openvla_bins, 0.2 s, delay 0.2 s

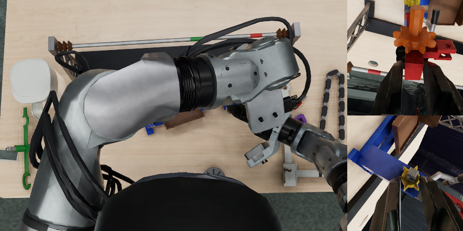R 116 -19 757, -80 -41 44, -49 1 -87, 18. L 97 -74 612, -8 -8 99, -95 31 -5, 20. Camera 821, 0 -18 -98

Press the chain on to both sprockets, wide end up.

130 133 127 128 128 128 55 128 128 128 128 128 128 0
